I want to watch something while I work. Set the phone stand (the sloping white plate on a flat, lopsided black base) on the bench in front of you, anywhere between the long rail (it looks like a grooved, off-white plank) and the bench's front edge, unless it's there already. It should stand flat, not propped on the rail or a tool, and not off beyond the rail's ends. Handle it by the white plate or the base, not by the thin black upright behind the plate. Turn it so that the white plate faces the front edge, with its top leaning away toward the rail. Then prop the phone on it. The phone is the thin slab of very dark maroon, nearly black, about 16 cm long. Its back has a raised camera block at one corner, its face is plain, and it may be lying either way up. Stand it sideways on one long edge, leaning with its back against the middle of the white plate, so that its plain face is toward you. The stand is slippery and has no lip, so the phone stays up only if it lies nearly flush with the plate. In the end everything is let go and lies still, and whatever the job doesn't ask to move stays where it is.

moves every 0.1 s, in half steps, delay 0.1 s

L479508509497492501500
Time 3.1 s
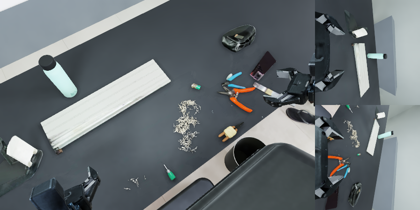C566 R586661339433557546557500582107e625641231 L434659267462557573590503544107e482657168

L459516517496482500500
L434524535494472499492
L415530546492464498492e478520606
L407530553492460498490e472512614
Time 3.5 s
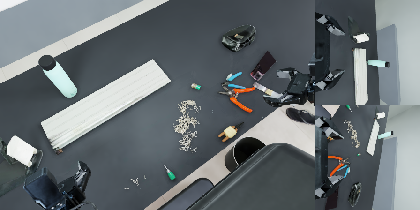C566 R586661339433557546557500582107e625641231 L422665272449561561580505560101e481659180

L401532552491458500494
L403532555491458500500
L405532556489460499500
L408530556490462497500e451478589
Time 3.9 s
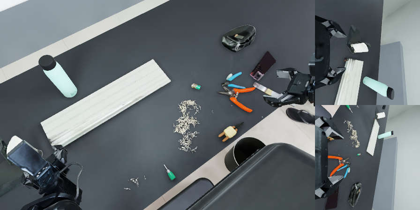C566 R586661339433557546557500582107e625641231 L399674282432565534554513583095e475658203

L410530552492462498500
L421526540493468501500
L440520536494476499500
L460512524496484500500
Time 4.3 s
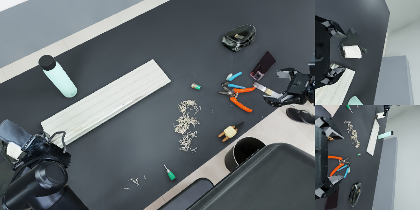C566 R586661339433557546557500582107e625641231 L384679289427567515535517592095e467654215

L473506517498488499500
L486502509498494499500e476492503
L495498504e482496495
L496498498
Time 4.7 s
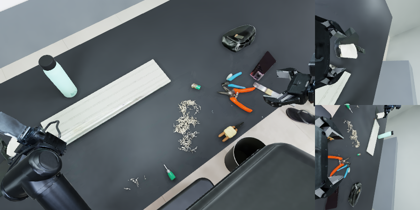C566 R586661339433557546557500582107e625641231 L382680290427567512531518593095e464652219

hold
hold
L486512497500496500495
L471524494500494500495
L462530498500496500488
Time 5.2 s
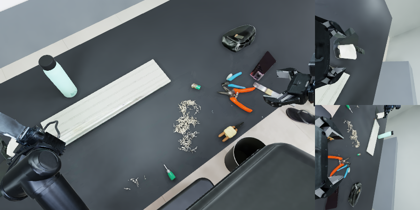C566 R586661339433557546557500582107e625641231 L379682290427567510529518594092e461651218

L461532502500498500491e452486484
L469526504499500502494e452486479
L472520497
L489510503
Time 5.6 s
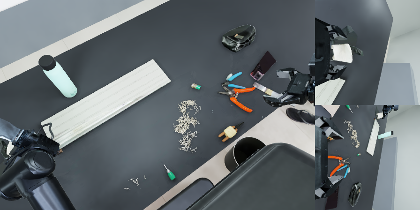C566 R586661339433557546557500582107e625641231 L373688290426567510529518594083e455649216

L495502502
L497498501
hold
hold
L499498502500500500467
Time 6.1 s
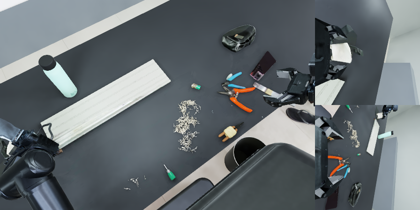C566 R586661339433557546557500582107e625641231 L372688290426567509529518594083e454649216

L499498502500500500467
L499498502500500500477
L500500500500500500488
L500500500500500500488
